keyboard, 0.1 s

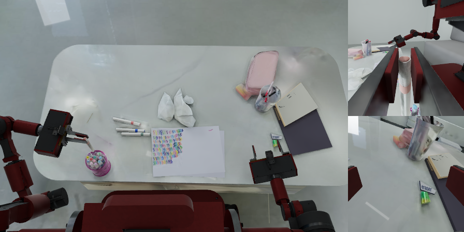R 373 1217 437, -2 36 93, 95 -28 13, 92. L -314 1060 410, 98 0 -19, -19 1 -98, 12. Camera 1319, 0 90 43, 100 0 0

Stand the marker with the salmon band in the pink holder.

L> a2 f6 x12
